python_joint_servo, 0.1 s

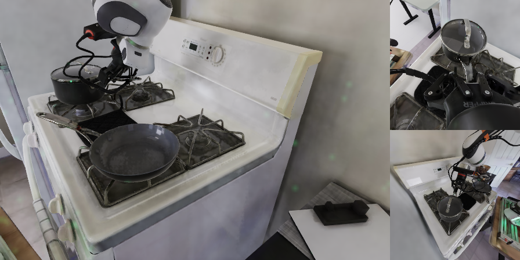R joints -25 11 36 -126 43 125 54, 504 230 125, -13 64 -76, 96 28 7, 48. Camera 76 -465 423, 68 52 -52, 63 -78 4
arm.servo_j([-0.436, 0.187, 0.630, -2.192, 0.753, 2.188, 0.946])
arm.gripper.move(0.048)

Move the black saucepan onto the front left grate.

arm.servo_j([-0.441, 0.179, 0.625, -2.182, 0.750, 2.166, 0.958])
